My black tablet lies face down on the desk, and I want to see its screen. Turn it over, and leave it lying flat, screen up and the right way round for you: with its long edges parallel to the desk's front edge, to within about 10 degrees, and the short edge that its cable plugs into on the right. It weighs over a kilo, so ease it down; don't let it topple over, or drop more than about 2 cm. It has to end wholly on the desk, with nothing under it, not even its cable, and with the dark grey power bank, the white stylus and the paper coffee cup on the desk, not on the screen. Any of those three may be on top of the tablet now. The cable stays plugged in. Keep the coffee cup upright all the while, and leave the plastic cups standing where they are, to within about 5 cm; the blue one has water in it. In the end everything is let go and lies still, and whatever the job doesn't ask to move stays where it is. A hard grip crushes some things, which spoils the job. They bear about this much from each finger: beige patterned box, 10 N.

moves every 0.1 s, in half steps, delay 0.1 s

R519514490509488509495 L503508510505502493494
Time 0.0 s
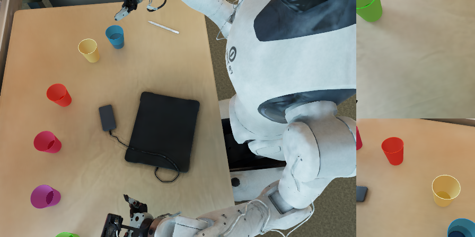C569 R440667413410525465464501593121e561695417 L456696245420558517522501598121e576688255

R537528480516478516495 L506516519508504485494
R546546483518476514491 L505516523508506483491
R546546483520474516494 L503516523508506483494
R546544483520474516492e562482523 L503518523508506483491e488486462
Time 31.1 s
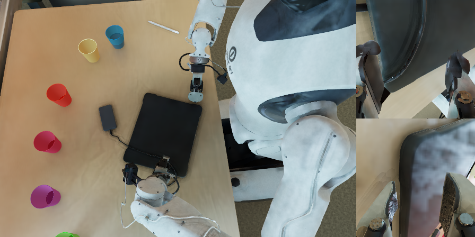C569 R519741358493558418496418443041e551654464 L490736292514583554519444581056e544654220

L501514490
L497514490496500502500
L495516491
L495516493
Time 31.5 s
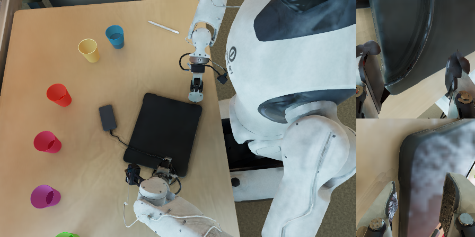C569 R519741357493557418496418443041e550654464 L491738291514583553520445581056e544654221

L493516491
L495512491
L495510491
L495508491
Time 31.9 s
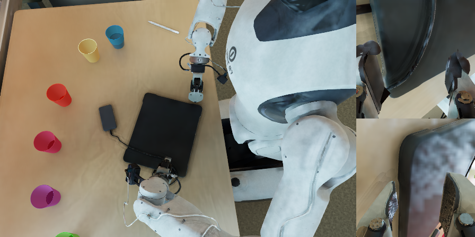C569 R519741357493557418496418443041e550654464 L491740292514583554520445581056e544655221

L495508489
L495508489
L495508491
L495508491
L497508490
L497508490
R500504498502500500500 L496504485500498500500
R502506496 L494500481504500500500
R503504494 L494500481
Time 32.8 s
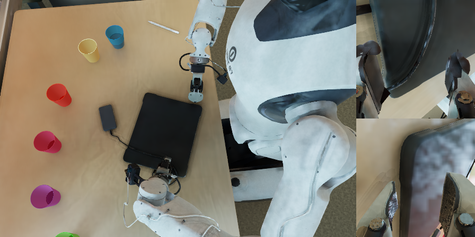C569 R519741357493558419496419442041e550654464 L491740291514582555520443580056e544655221

R503504494 L494502483502498500500
R503506494502500498500 L494504485504498498500
R503508494 L494510485506498499500
R501508492 L491510487506498499500
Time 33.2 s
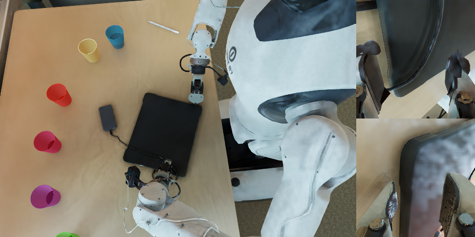C569 R520742356494559419496419442041e550655464 L491740290516580558520440577056e544655221

R501506494 L493508489
R500504498 L493504489
L493500491
L493500491
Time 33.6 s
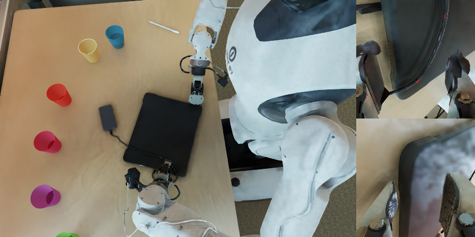C569 R520743355494559419495419442041e550656463 L491741290516578560519438576056e544656222

L493500491
L493500491
L495500493
L496500496
L496500496
hold
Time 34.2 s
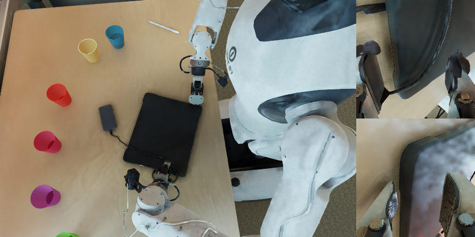C569 R520743355494559419495419441041e550657463 L491741289516579560519438576056e544656222

hold
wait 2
R498502498 L501498508502500500500
R499504494 L502498514506500499500
R499502494 L504496517506500499500
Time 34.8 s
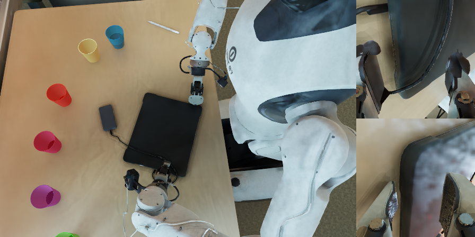C569 R520743355494559419495419441041e550657463 L490741289515578560519438576056e544656222

R499500492 L504500515
R499500492 L504500515
R499500492 L506498517
R499500494 L506498515
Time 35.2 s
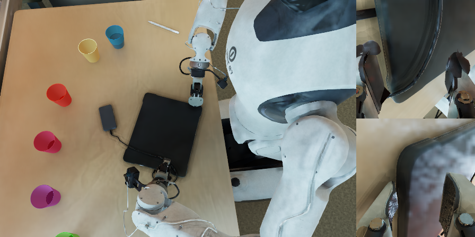C569 R519743354494559419495419441041e550658462 L491741291516577561519437575056e544657222

R498500496 L507500513
R498500496 L507500511
R498500496 L507498511
R498500496 L507498511
R498500496 L507500511
R498500496 L507500511
R498500496 L507500511
R498500496 L507500511
R498500496 L507500511
R498500496 L507500511
R498500496 L508498515
R498498496 L510498519
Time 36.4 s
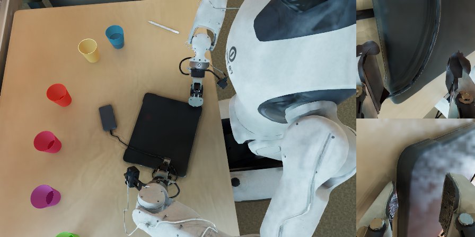C569 R519743354494559420496419441040e550658462 L491741291515578561518437576057e544657222

R498498496 L512498521
R498498496 L511496525
R498498496 L513496528504504498500
R498498496 L515496530506504499500
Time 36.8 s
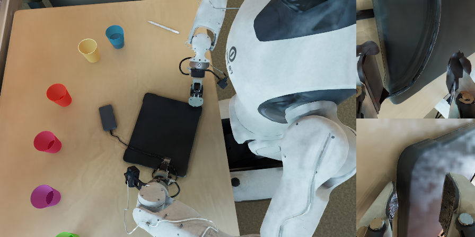C569 R519743354494559420495419441040e550658462 L491741292514579560518438577058e544657222

R498498496 L516496532506504499500
R498498496 L518494534506504499500
R498498496 L518494534506504499500
R498498496 L516494532506504499500
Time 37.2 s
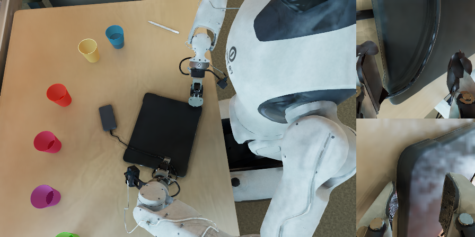C569 R519743354494559420495419441040e550658462 L490741292514579560518439577059e544657222

R498498496 L516494532508504497500
R498498496 L518494532508504497500
R498498496 L516494532508504497500
R498498496 L516494532508506497500
R498498496 L518494532508506497500
R498498496 L516494532508504499500
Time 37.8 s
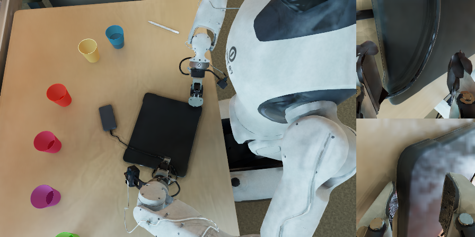C569 R519743354494559420495419441040e550658462 L490741292514579559518439577060e544656222

R498498496 L516494532508504499500
R498498496 L518494532508504497500
R498498496 L518494532506506497500
R498498496 L518494532506506497500
